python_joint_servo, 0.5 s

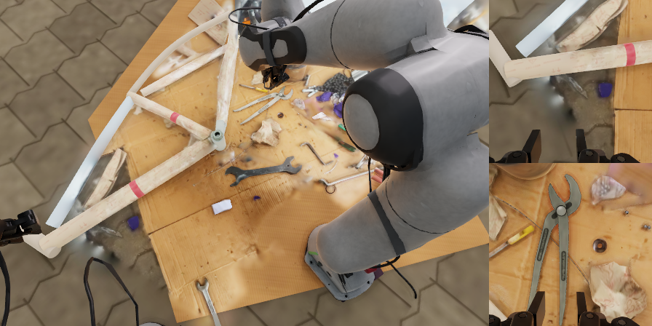R joints -8 8 1 -127 0 135 70, 539 -373 165, -1 1 -100, -98 -20 1, 30. L joints 5 -52 -1 -153 -1 111 4, 327 327 362, 17 0 -98, 0 -100 0, 33. Camera 57 -29 951, 32 -17 -93, -46 -89 0
right.servo_j([-0.139, 0.148, 0.009, -2.213, 0.004, 2.352, 1.228])
right.gripper.move(0.030)
left.servo_j([0.083, -0.912, -0.011, -2.671, -0.021, 1.931, 0.064])
left.gripper.move(0.033)

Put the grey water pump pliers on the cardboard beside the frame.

right.servo_j([-0.135, 0.156, 0.006, -2.200, 0.015, 2.348, 1.221])
